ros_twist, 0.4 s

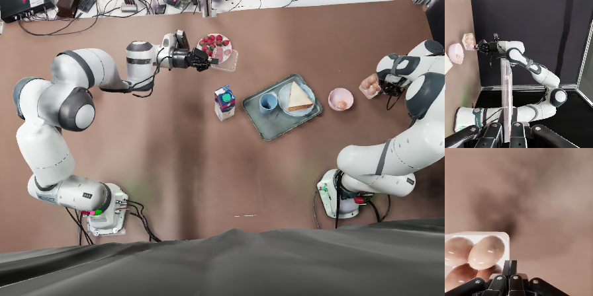R 411 -777 91, -1 0 -100, -87 -49 1, 3. L 470 -2 333, -24 -96 10, 3 9 100, 9. Camera -143 3 1304, 26 -1 -97, -6 -100 -1

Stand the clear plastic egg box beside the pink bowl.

right_twist: {linear: {x: -0.088, y: -0.016, z: -0.009}, angular: {x: -0.01, y: 0.00, z: -0.04}}
right_gripper: {position: 0.000}
left_twist: {linear: {x: 0.000, y: 0.000, z: 0.000}, angular: {x: 0.00, y: 0.00, z: 0.00}}
left_gripper: {position: 0.000}
